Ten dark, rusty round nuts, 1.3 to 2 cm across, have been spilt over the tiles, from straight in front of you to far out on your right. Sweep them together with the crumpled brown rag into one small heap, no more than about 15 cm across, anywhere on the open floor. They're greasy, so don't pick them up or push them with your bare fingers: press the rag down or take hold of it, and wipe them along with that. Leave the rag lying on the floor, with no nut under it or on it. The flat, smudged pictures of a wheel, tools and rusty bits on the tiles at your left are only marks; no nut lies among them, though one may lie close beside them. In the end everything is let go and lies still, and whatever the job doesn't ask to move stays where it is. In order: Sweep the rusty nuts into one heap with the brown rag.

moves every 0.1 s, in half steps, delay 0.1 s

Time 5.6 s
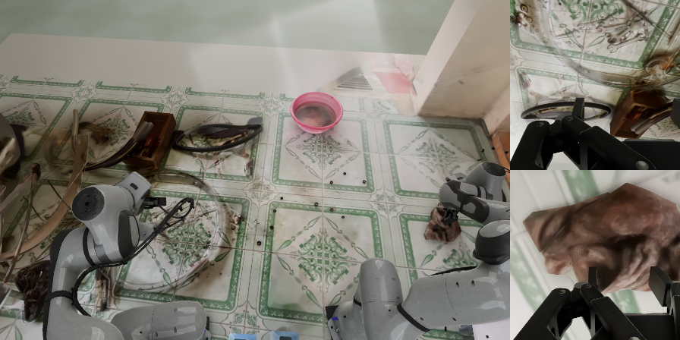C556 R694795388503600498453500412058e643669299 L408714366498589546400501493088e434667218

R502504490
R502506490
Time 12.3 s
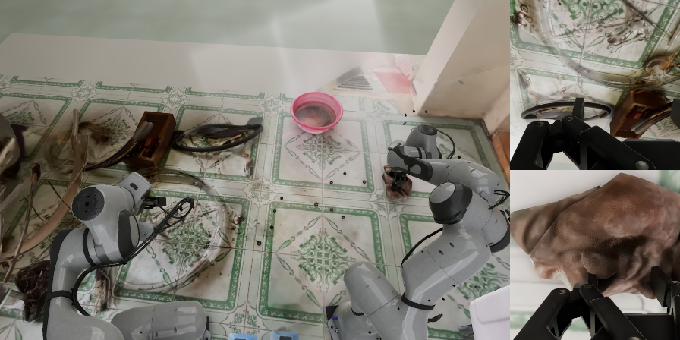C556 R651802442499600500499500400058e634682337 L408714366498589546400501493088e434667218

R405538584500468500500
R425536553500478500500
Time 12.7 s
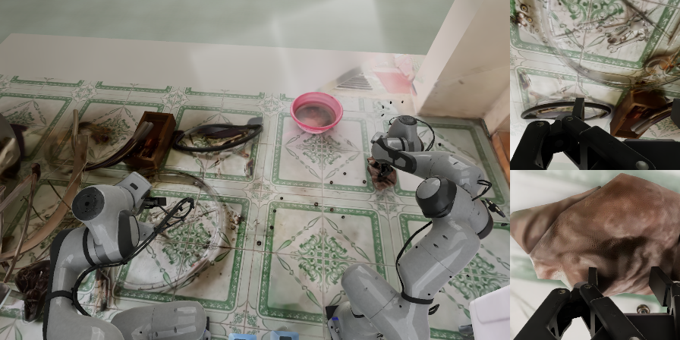C556 R639802452499600500510500401058e630686343 L408714366498589546400501493088e434667218

R476536506498492499500
R483536505498494499500
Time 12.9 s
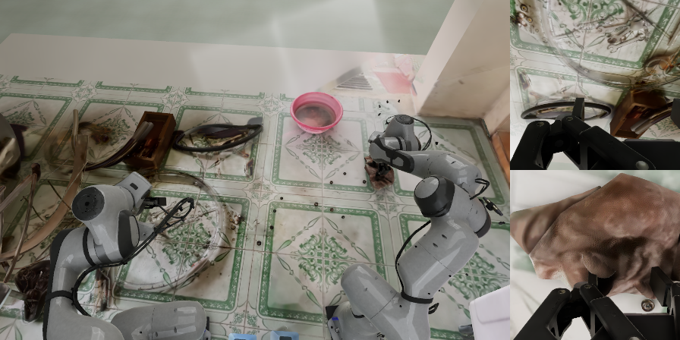C556 R638802452499600500511500401058e630686344 L408714366498589546400501493088e434667218

R483534505498494499500
R483534505498494499500
R483534505498494499500
R485534505498494499500
R485534505498494499500
R461534503498500499500
R435534502498504499500
R405534497
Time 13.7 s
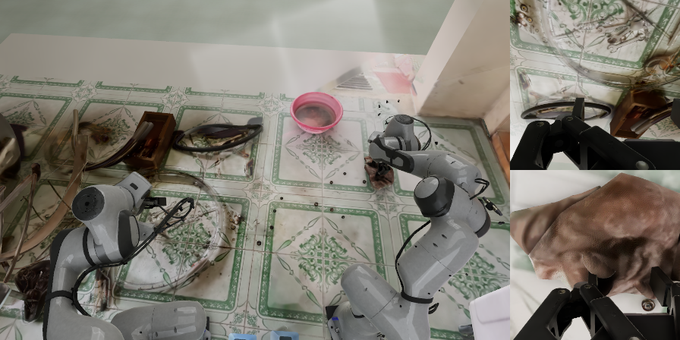C556 R635802453499600500510500400058e629686345 L408714366498589546400501493088e434667218

R383534489498504499500
R367534479
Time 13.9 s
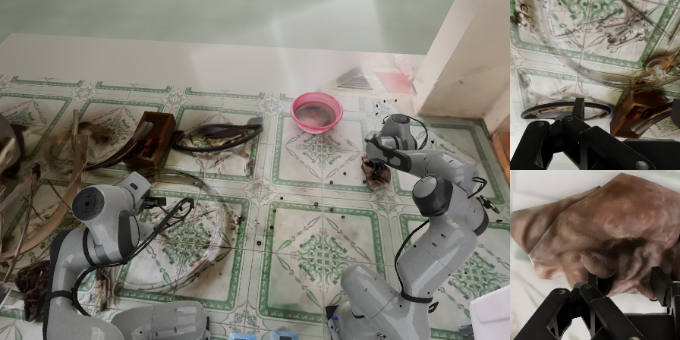C556 R630802454498600499509500400058e628686345 L408714366498589546400501493088e434667218

R361534472
R357534467
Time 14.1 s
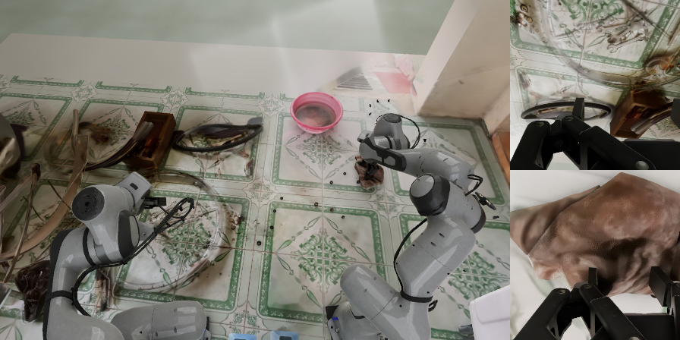C556 R621802453498600499508499400058e626685346 L408714366498589546400501493088e434667218

R354532463
R352532461
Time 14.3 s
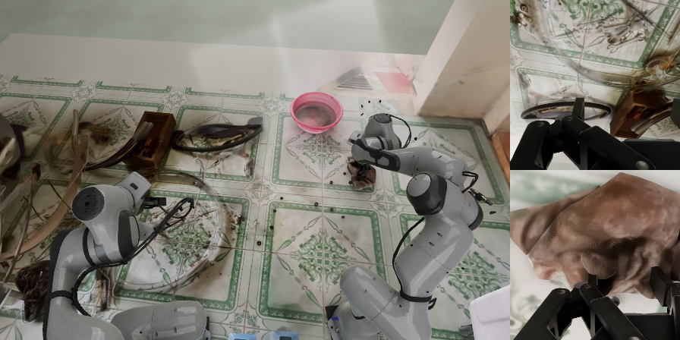C556 R612802452498600498508498400058e623683347 L408714366498589546400501493088e434667218

R352532461
R355532460
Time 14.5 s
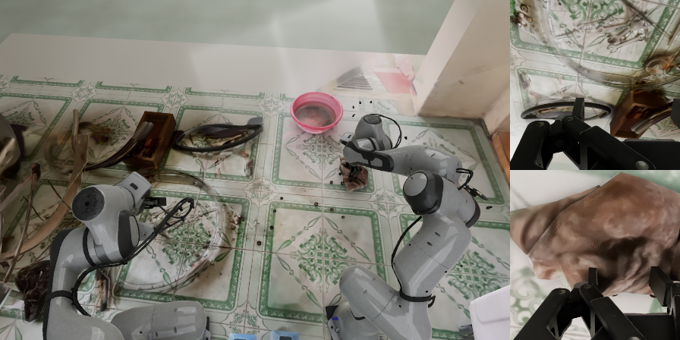C556 R602802451498600498508498400058e620681348 L408714366498589546400501493088e434667218

R355532460
R357532460
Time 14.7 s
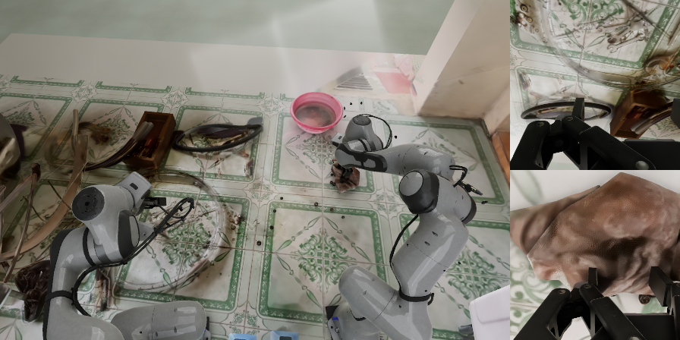C556 R589802449499600498508498400058e616679349 L408714366498589546400501493088e434667218

R357532460
R356532462
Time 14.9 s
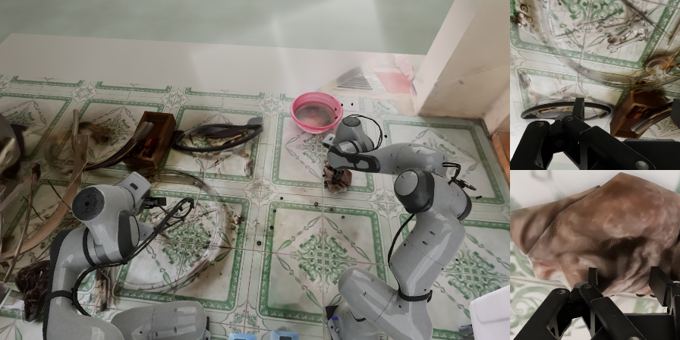C556 R579802448499600498508498400058e613678350 L408714366498589546400501493088e434667218

R358532463
R358532463
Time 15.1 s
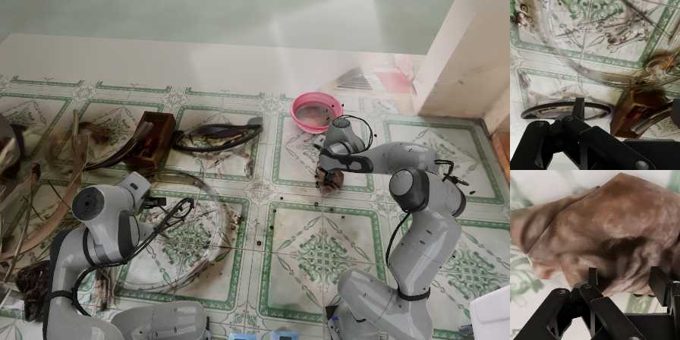C556 R569802446499600498508498400058e609678351 L408714366498589546400501493088e434667218

R358532463e441498521
R362532464
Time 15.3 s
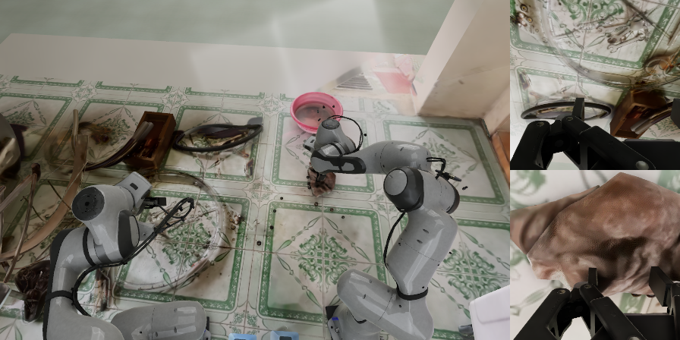C556 R562802445499600498508498400058e606678353 L408714366498589546400501493088e434667218

R366530464
R390530468
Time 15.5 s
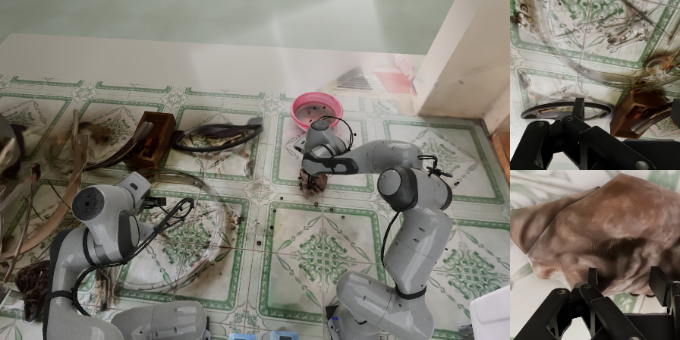C556 R552802443500600498508498400058e602678354 L408714366498589546400501493088e434667218

R412530472
R459530483e500516511
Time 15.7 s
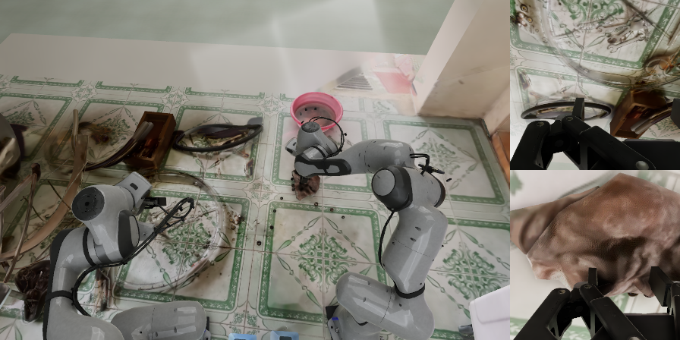C556 R544802442500600498508498400058e599678355 L408714366498589546400501493088e434667218

R497530490e519518507
R544532501
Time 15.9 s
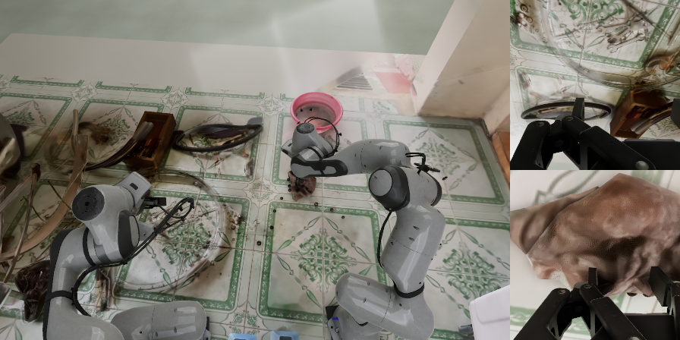C556 R544802442500600499508499400058e599678355 L408714366498589546400501493088e434667218

R578530509502504501500
R619532514502510501500
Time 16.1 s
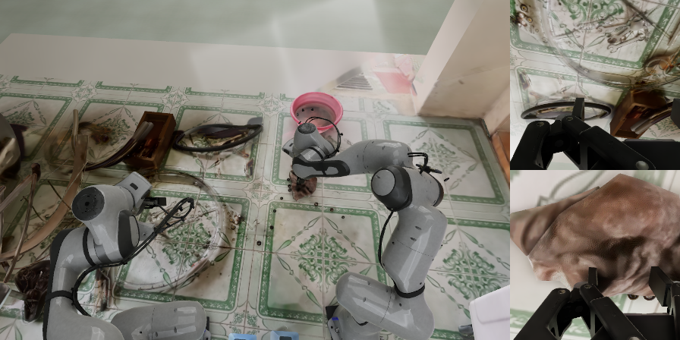C556 R547802443500600499506499400058e601678354 L408714366498589546400501493088e434667218

R646532515502514501500
R659532501502516501500
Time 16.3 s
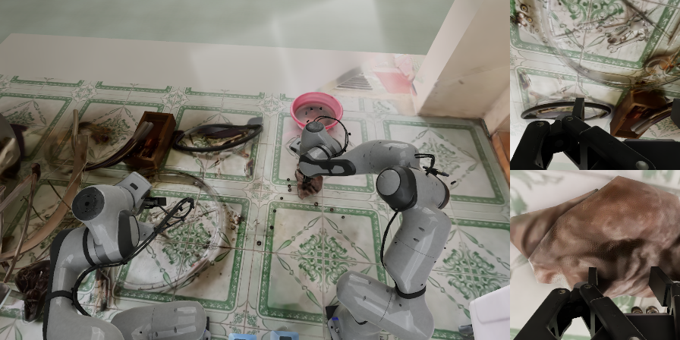C556 R558802445500600499501499400058e606678353 L408714366498589546400501493088e434667218

R664532488502518501500
R659532462502520501500
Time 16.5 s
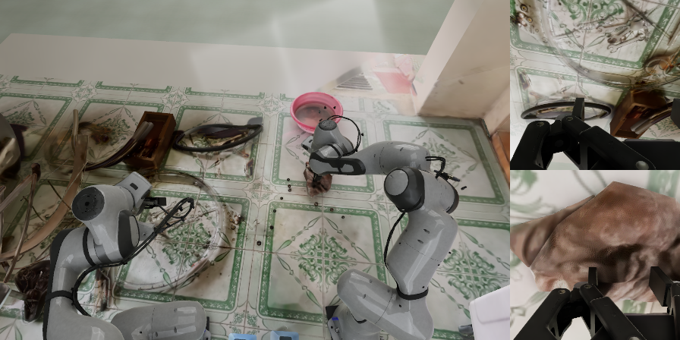C556 R571802446500600499495499400058e611678351 L408714366498589546400501493088e434667218

R654530441502520501500
R647528413501520498500
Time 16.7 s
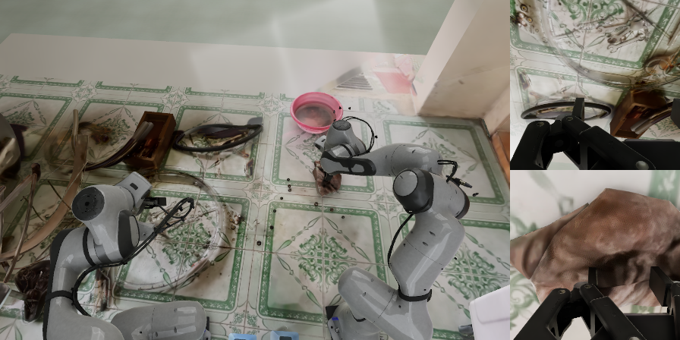C556 R583803445499600500488499401058e616677347 L408714366498589546400501493088e434667218

R642526392499520497500
R631526369499522497500
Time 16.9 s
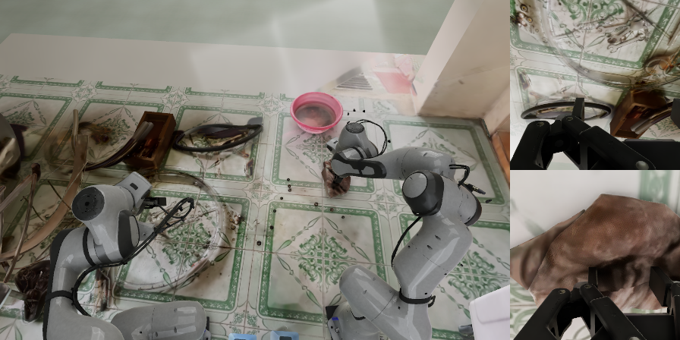C556 R597803439499600500481500402058e621674341 L408714366498589546400501493088e434667218

R622524353498522499500
R604524334498526499500
